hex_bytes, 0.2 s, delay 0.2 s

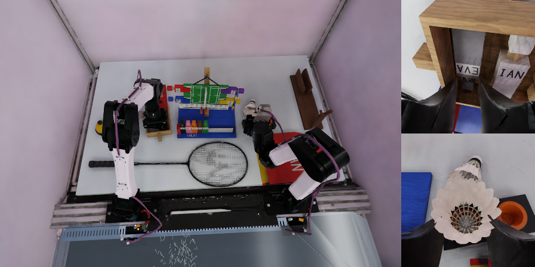R 214 914 550, -1 26 97, 100 2 0, 46. L -174 958 536, 1 98 -19, -15 18 97, 25. Camera 978, -1 88 47, 100 2 0

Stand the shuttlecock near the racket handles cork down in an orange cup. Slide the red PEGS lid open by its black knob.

7C18088107FC7F77F2D4F800800800800800800B4F
